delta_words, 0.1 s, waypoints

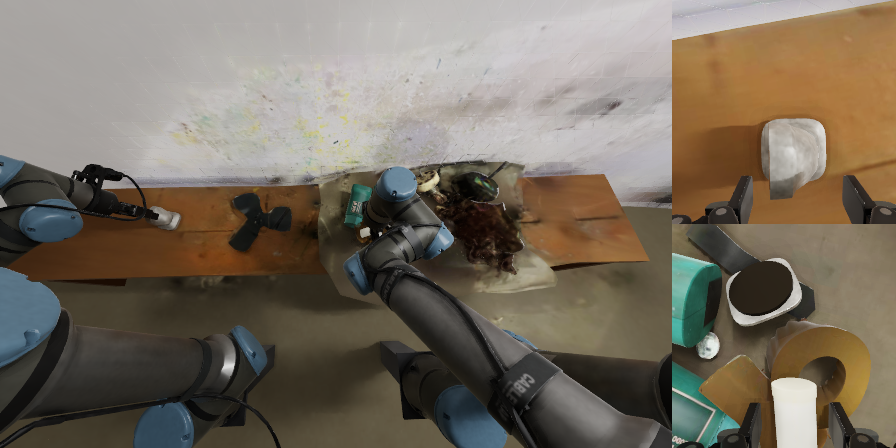R 118 692 227, -1 100 0, 29 0 -96, 51. L -613 669 271, 13 98 13, 98 -11 -18, 66. Camera 757, 1 94 34, 100 -1 0

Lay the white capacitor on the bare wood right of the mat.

R right 1 down 1 ccw 1 close 51 L left 2 up 8 near 1 tipaway 0 close 1
